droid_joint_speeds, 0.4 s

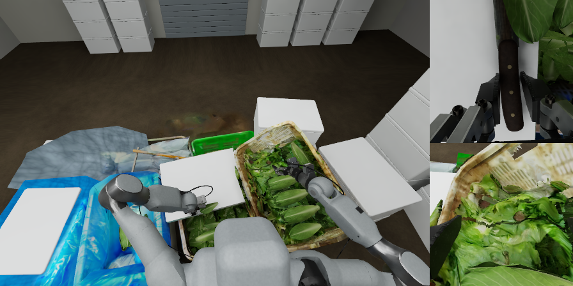R joints -91 6 58 119 90 -33 11, 541 -316 670, 79 23 -57, 29 -96 1, 100. L joints -53 -55 123 -117 -80 34 -8, 396 198 408, 22 2 -98, -95 -22 -22, 21. Camera -46 71 1622, 62 -2 -78, -5 -100 -1

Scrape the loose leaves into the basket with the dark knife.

[0.00, 0.00, 0.00, 0.00, 0.00, 0.00, 0.00, 0.00, -0.02, -0.09, 0.10, -0.25, -0.22, -0.09, -0.34, 1.00]
